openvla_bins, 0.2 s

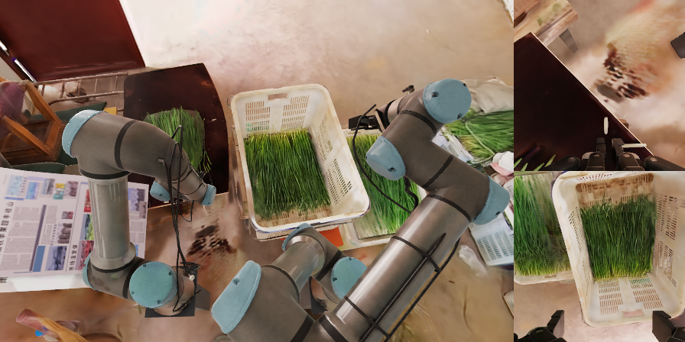R 311 -124 798, -6 -1 100, -100 1 -6, 88. L -304 84 1300, -2 46 89, -53 75 -40, 11. Camera 1248, 2 -47 -88

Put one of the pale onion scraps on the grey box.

128 128 128 128 128 128 255 132 137 138 128 128 128 33
